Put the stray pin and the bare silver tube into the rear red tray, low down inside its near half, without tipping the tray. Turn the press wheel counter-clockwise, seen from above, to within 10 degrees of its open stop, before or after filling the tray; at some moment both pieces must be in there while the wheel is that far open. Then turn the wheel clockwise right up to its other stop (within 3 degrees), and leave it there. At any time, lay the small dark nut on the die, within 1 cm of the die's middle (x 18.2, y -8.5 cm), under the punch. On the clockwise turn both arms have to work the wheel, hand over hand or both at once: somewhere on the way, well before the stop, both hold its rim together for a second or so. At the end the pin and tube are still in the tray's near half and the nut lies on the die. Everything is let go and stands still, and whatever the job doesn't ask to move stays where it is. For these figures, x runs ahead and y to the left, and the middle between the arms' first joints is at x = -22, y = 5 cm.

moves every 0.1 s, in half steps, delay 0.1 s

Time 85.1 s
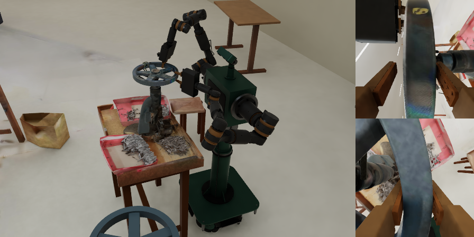C534 R479706693474596508536501593020e536645752 L497702655426498568497600499036e545704528

L500500500500500500492
L500500500500500500492
L500500500500500500492
L500500500500500500492
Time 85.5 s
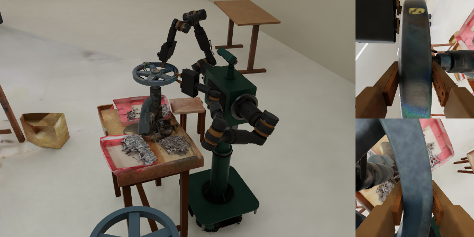C534 R479706693474596508536501593020e536645752 L497703655426499568497600499029e545704528

L500500500500500500495
L500498500499500502495
R503500499500504500500 L499500497500502500506
R507500498500508500500 L498500493500504500500
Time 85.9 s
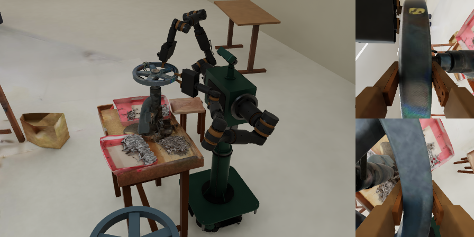C534 R479706693474596509536501593020e536645752 L497703655427499568497600499029e545705528

R510502497498510499500 L497500490499506502500
R510500495498512499500 L496500488500506500500
R512500496500514500500 L494500487500506500500
R512500496500514500500e491500497 L494500487499508502500
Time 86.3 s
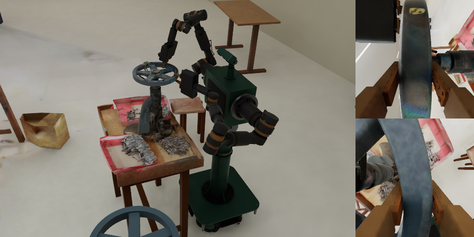C534 R481706692475596510543502590020e537645751 L497703653430499572497600499028e546708524

R511500493500512500500e487500500 L494500487497508501500
R513502492500512500500 L492500487498506499500
R513500494500512500500 L492500487500506500500
R511500493498512499500 L493500489499508502500
